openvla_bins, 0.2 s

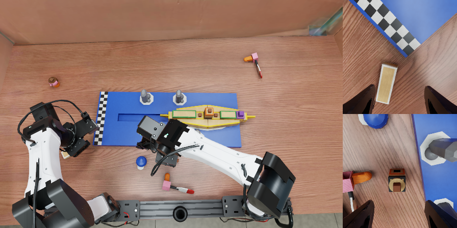R -11 135 789, -5 32 95, 23 -92 32, 57. L -331 101 821, 5 21 98, 69 70 -18, 57. Camera 909, 0 -36 -93

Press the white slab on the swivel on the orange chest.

130 139 140 122 134 121 157 111 132 136 106 118 144 155
